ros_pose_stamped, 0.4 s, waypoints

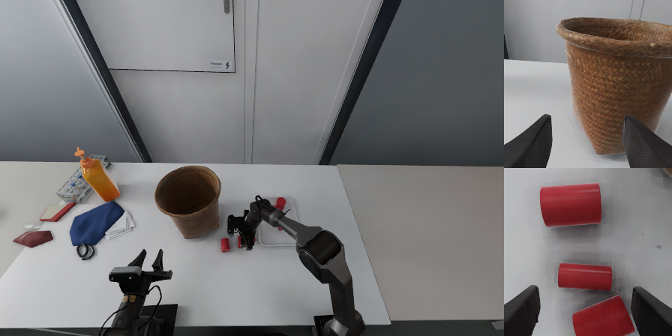R 318 8 63, -3 27 -96, 100 8 -1, 70. L 191 297 212, 99 0 -15, 1 -100 4, 53. Camera -59 -5 897, 68 -2 -73, 0 -100 3
right_pose: {position: {x: 0.3179, y: 0.0080, z: 0.0635}, orientation: {x: -0.671, y: -0.729, z: -0.090, w: 0.102}}
right_gripper: {position: 0.0695}
left_pose: {position: {x: 0.1908, y: 0.2970, z: 0.2121}, orientation: {x: 0.760, y: 0.017, z: 0.650, w: 0.014}}
left_gripper: {position: 0.0531}

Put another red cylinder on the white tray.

right_pose: {position: {x: 0.3151, y: 0.0155, z: 0.0161}, orientation: {x: -0.632, y: -0.769, z: -0.070, w: 0.073}}
right_gripper: {position: 0.0697}
left_pose: {position: {x: 0.1909, y: 0.2971, z: 0.2121}, orientation: {x: 0.760, y: 0.017, z: 0.650, w: 0.014}}
left_gripper: {position: 0.0538}
